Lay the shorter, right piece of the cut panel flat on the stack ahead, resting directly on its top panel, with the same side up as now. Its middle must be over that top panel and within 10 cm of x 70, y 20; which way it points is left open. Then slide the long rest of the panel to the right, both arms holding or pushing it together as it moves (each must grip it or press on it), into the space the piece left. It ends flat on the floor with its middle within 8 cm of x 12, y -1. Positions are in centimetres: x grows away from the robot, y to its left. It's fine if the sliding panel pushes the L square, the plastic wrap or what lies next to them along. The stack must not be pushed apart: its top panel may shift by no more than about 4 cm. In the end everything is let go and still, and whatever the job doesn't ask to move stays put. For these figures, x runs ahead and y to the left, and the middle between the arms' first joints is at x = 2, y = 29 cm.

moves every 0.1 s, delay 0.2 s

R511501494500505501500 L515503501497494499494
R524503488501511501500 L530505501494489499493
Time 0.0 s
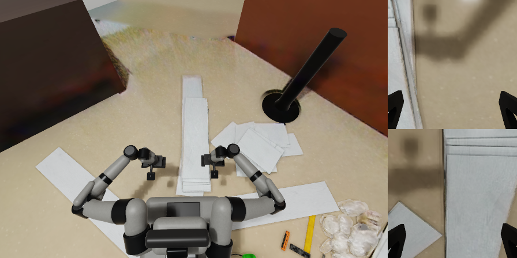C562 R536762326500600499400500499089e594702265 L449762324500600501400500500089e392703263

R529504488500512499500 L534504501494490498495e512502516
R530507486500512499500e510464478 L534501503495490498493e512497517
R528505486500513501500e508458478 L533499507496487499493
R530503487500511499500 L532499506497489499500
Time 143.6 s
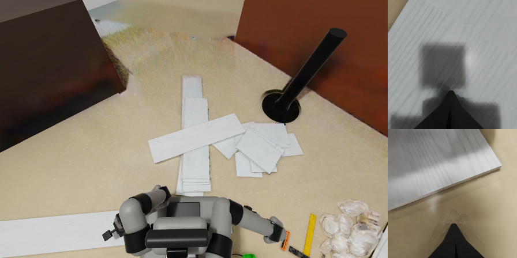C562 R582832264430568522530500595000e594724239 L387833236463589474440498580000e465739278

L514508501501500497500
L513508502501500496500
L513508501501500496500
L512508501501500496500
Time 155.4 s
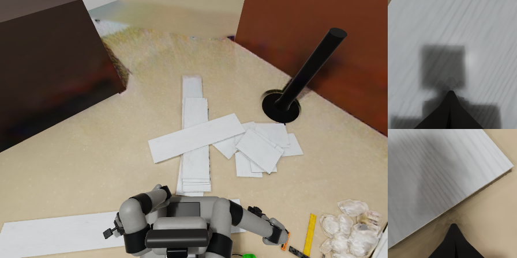C562 R599833264441575531547500588000e593725238 L388833238462589475441498581000e466739278

L511507504501500497500
L512507504501501497500
L511507504501501497500
L511507504501501497500
L512507503501500496500
L512507503501500496500
L511507504501501497500
L511507504501501497500
L512507504501501497500
L512507503501500496500
R500490499501499501500 L511494503501502497500
R500480499 L511481504500504498500
R498473501501497501500 L497472501499506502500
R496471504502496501500 L479469503500507505500
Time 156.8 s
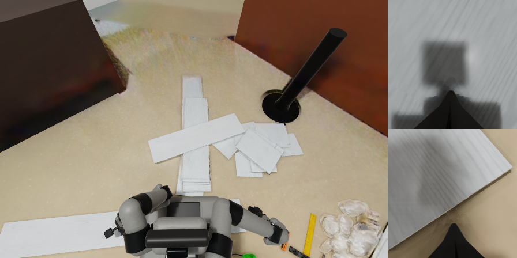C562 R599831263441574531547501588000e594723238 L391832238465590475443500582000e467738279

R487480503502495502500 L467481502499508506500
R477491498501494503500 L460492502499508506500
R471497497501494504500 L460499498499508505500
R470500497501494504500 L460498491497507505500
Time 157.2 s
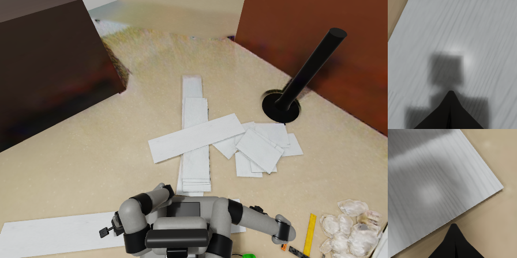C562 R596822264438573529542500591000e598714240 L384824239458588478451499587000e469737279

R472500498502494503500 L458497494498507505500
R472500498502494503500 L458497497498508505500
R471500497501494503500 L458497495498508505500
R471500497501494503500 L459498494498507505500
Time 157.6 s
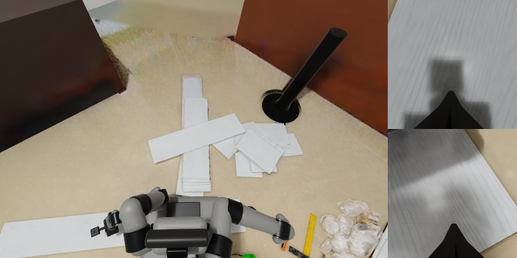C562 R584822262432569524534501594000e598712241 L369824238452585481460498592000e461743275

R471500498502494503500 L459497494498507506500
R471501498502495503500 L457495495498508506500
R469501498501495504500 L456495496498508506500
R469500497501494504500 L457496495497508506500
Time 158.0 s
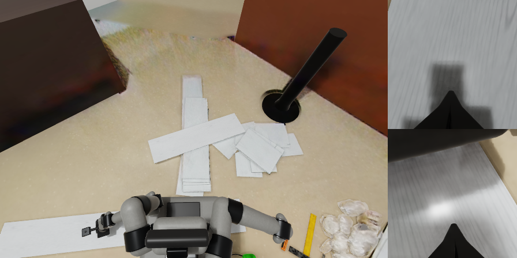C562 R573822261428566520527500596000e598712241 L355825238445582485470498595000e453748269

R470502498502494504500 L457495495498508506500
R474504499502496503500 L460495496498507505500
R477505499501497503500 L464494495498506505500
R481503499501497503500 L470494499499505505500
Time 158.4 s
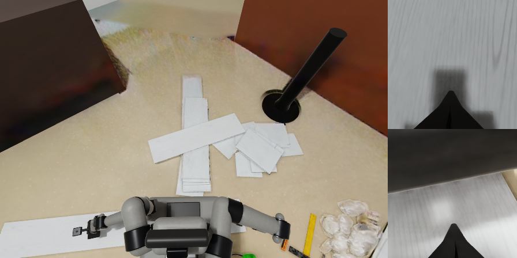C562 R563823259424564515520500598000e598712241 L341825236440579488480499598000e444752263

R487505499 L478500499500504504500
R492507500 L483504499500503503500
R495508500 L486505500500503502500
R497508498 L487502500
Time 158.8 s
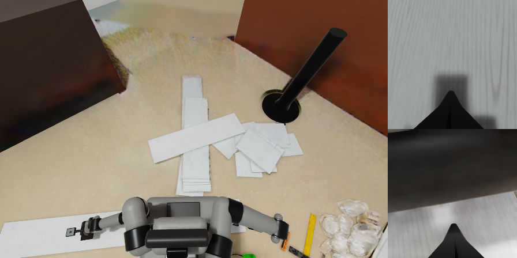C562 R558824259422561514517500599000e597715241 L332826235436576491486500599000e438753258

R497505497 L489498500
R496505497 L492498500
R497506498 L494501501
R497506498 L496503501
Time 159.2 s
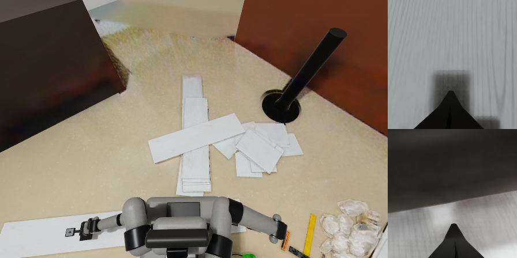C562 R557827259422562514517500599000e596717241 L329829235435576492488500599000e434753256

R496506498 L496503501
R496505498 L495502499
R496503498 L495499499
R496501498 L495496499
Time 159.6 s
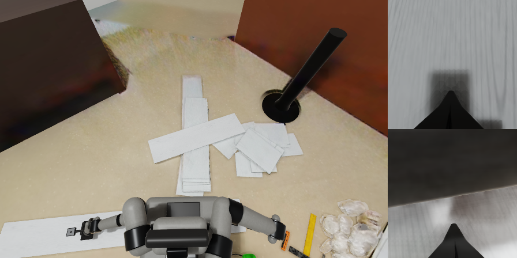C562 R558829259423562514517499598000e595719240 L329831236435576493488499599000e434753256

R497500498 L495495500
R498500498 L495495500
R497500498 L495495500
R498501499 L496496500
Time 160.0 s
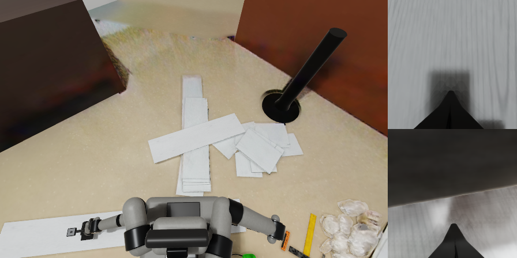C562 R557829259422562514517500599000e595719240 L329832235435576493488499599000e433753255

L498497500
L499499500
hold
hold
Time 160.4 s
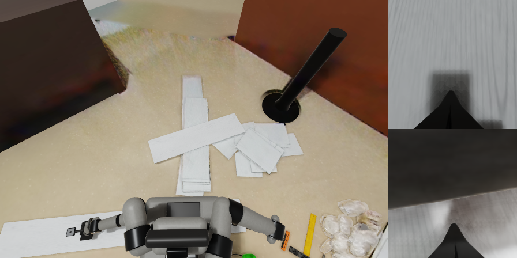C562 R557829259422561513517500599000e595720240 L328831235435575493488500599000e433753255

R500502500 L500502500
R500504500 L500504500
R499505500 L500505500
R499504499 L501506499
R499504500 L500505499
R499504500 L500504499
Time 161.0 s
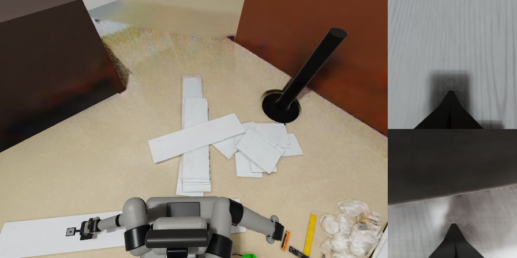C562 R557831259422561513517500599000e595721240 L328832236434575493488499599000e432753255

R498504499 L502504499
R498503497 L503505499
R501503498 L508506499
R503502499 L511508500500499499500
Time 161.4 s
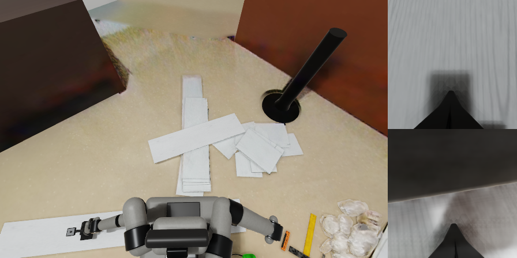C562 R557832259422561513516499599000e594723240 L327833235434574493488500599000e432753255

R507502500 L516509500500498498500
R510502501 L519510500500497497500
R513502502499502498500 L523512501501496496500
R514502503499503497500 L524512501501496496500
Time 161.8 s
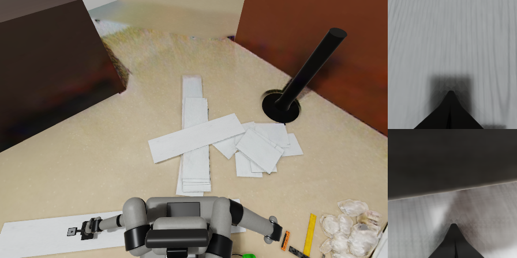C562 R557832259421560513516499599000e594724239 L329833235433573491487500599000e433753255

R515502504499503497500 L525512502501497496500
R516503504499503497500 L524512502501497495500
R518503504500503496500 L524512502501497495500
R517503504500503496500 L524512502501497495500
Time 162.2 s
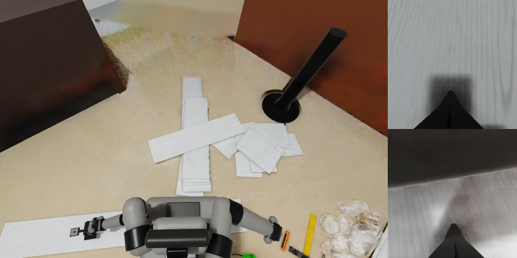C562 R560832259421560514517500598000e594724239 L333833235433574489483500599000e437753257

R518503504499503497500 L524512502501496495500
R520502504499504496500 L524512502501496494500
R519502504499503496500 L524511503501497494500
R518503504499503496500 L525511502501497495500
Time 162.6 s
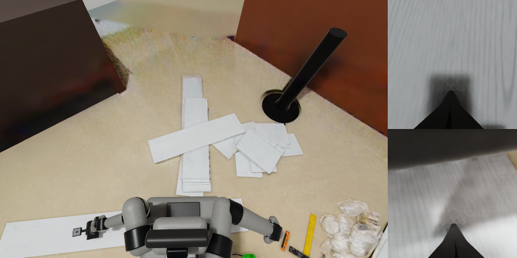C562 R564832260423561515519500598000e594724239 L336833235435575487479500598000e440753259

R518502504499503497500 L525511502501497495500
R518502505500504497500 L524511502501497495500
R517502505500504497500 L524511502501497495500
R516502503499503497500 L524511503501497495500
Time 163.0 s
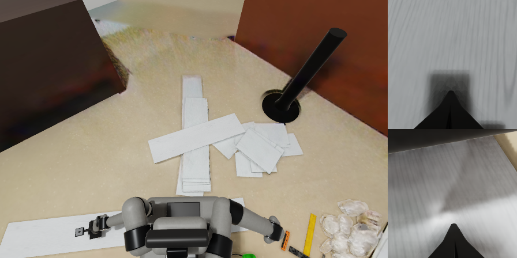C562 R569832262424563517522500598000e594724240 L341833235437576485476499597000e442752261

R515502503499503497500 L524511503501496495500e507494512
R515502504499503497500 L524511503501496495500e506493512
R515502504499503497500 L523511504501497495500
R516502504500503497500 L523510505502498495500
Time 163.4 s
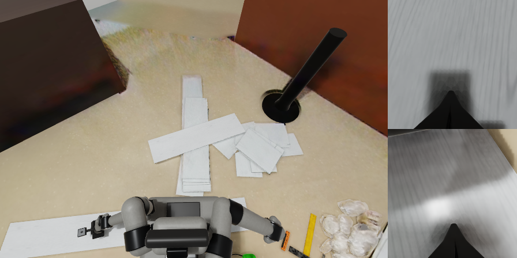C562 R573832263426565519525500597000e594724240 L345833235439577482472500596000e444751264

R516502504500503497500 L525511504501497495500
R515502503499504498500 L524510503501497495500
R514502503499504498500 L524510504501497494500
R514502503499503497500 L524510503502497494500
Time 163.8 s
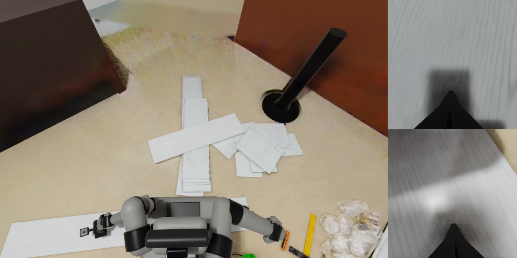C562 R578832264428566521527500596000e594724240 L349833236440578481468499595000e446750266

R514502503499503497500 L524510503502497495500
R515502503499503497500 L524510503502498495500
R517502504500503497500 L524510503501497495500
R515502503499503498500 L523510503501497494500e505494508
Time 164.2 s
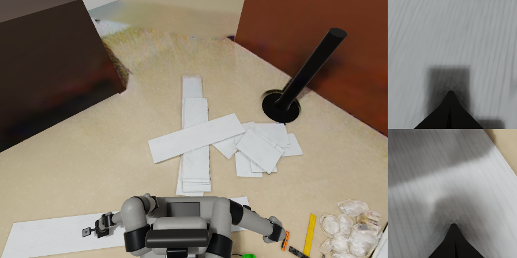C562 R581832265429567522530500595000e593725240 L352833236443579479465499594000e448749268

R513502503499504498500 L524510504502497494500
R514502503499504497500 L523510504502498495500
R514502503499503497500 L523509505502498495500
R515502503499503497500 L524510504502497495500
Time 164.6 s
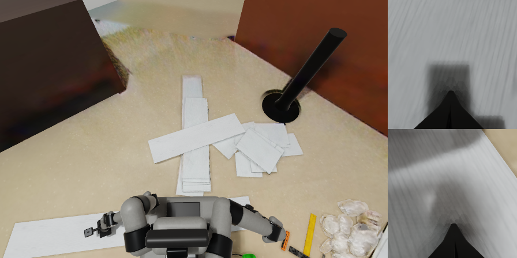C562 R585832266431568523532500595000e593725240 L356833236445581478462500592000e449747270

R515502503499504497500 L524510504502497494500
R514502503499504498500 L524509504502497494500
R513502503499505498500 L525509504502497494500
R513502503499506497500 L525509504502497495500
